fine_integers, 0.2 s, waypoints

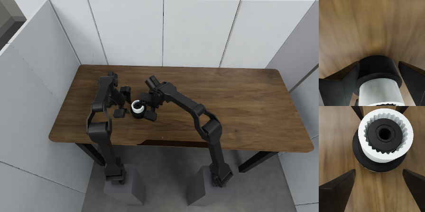R 343 118 52, 11 49 -87, 99 -11 6, 71. L 358 225 40, 7 -34 -94, 99 -9 10, 58. Camera -181 25 865, 56 3 -83, 2 -100 -2
34261,11776,5214,-20563,-18702,-6049,7121,35803,22521,4009,21080,18858,-2562,5801

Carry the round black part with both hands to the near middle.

34367,11607,4559,-20831,-19031,-5965,6416,35816,22342,3694,21013,18716,-2290,5798
